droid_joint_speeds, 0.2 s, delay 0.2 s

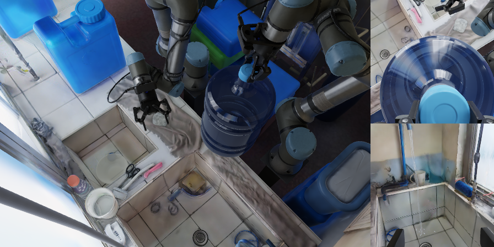R joints -74 -101 -148 43 138 -20, 394 -122 246, 38 88 -26, 92 -40 0, 88. L joints -130 -60 -84 -115 92 -6, 120 44 532, 17 -13 -98, -55 -84 1, 57. Camera 650 324 1284, -30 -33 -89, -74 67 0

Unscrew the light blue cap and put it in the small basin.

[0.00, 0.00, 0.00, 0.00, 0.00, 0.00, 0.00, 0.68, -0.30, 0.13, 0.18, -0.02, 0.03, 0.80]
